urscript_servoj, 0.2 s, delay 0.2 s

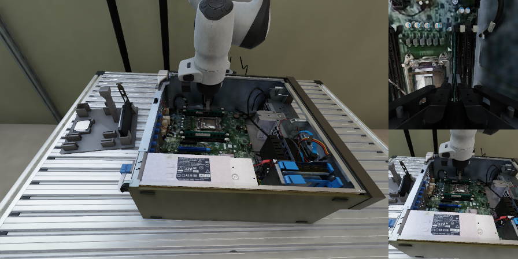R joints 7 -4 16 -167 5 152 33, 263 109 61, -19 -5 -98, -85 -49 19, 4. Camera 709 295 453, -62 -32 -72, -50 86 5
servoj([0.1267, -0.0682, 0.2717, -2.9198, 0.0945, 2.6554, 0.5791])
rq_move(244)

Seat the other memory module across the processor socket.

servoj([0.1228, -0.0645, 0.2623, -2.9277, 0.1067, 2.6718, 0.5526])
rq_move(205)
